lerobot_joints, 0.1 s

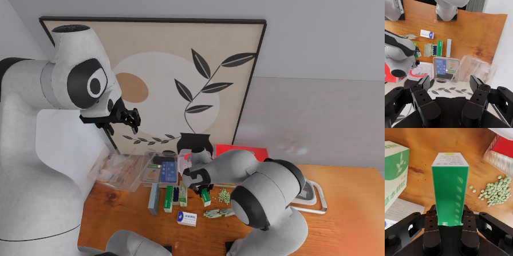R joints 35 4 -6 -148 6 131 -37, 301 -52 96, -35 -10 -93, 26 -96 1, 34. L joints -24 -28 15 -87 8 61 128, 322 251 681, 1 0 -100, 0 100 0, 72. Camera -76 32 1139, 65 -3 -76, -6 -100 -1
{"right_j1.pos": 34.8, "right_j2.pos": 4.4, "right_j3.pos": -6.1, "right_j4.pos": -147.9, "right_j5.pos": 6.2, "right_j6.pos": 131.1, "right_j7.pos": -36.6, "right_grip.pos": 40, "left_j1.pos": -24.2, "left_j2.pos": -27.8, "left_j3.pos": 15.4, "left_j4.pos": -87.1, "left_j5.pos": 8.2, "left_j6.pos": 61.1, "left_j7.pos": 128.4, "left_grip.pos": 84}

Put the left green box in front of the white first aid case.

{"right_j1.pos": 34.7, "right_j2.pos": 8.3, "right_j3.pos": -5.7, "right_j4.pos": -147.7, "right_j5.pos": 7.7, "right_j6.pos": 135.0, "right_j7.pos": -38.0, "right_grip.pos": 40, "left_j1.pos": -24.2, "left_j2.pos": -27.8, "left_j3.pos": 15.4, "left_j4.pos": -87.1, "left_j5.pos": 8.2, "left_j6.pos": 61.1, "left_j7.pos": 128.4, "left_grip.pos": 84}
